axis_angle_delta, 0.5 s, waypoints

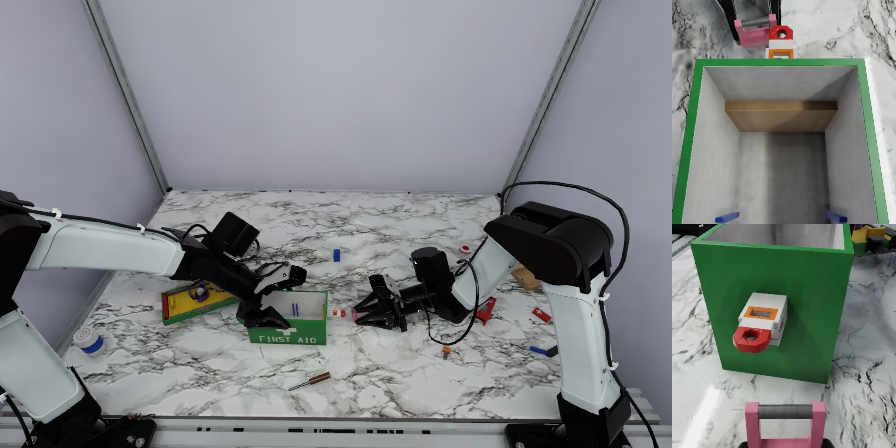R 243 -57 30, -17 95 -25, 98 17 -1, 27. L 226 95 74, -1 -70 -71, -100 2 0, 74. Camera -175 -1 643, 76 0 -65, 1 -100 1

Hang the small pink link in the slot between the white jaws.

right position: -0.5 1.5 0.3; rotation: -0.39 0.76 -0.52 0.3; gripper: 0.0
left gripper: 3.3
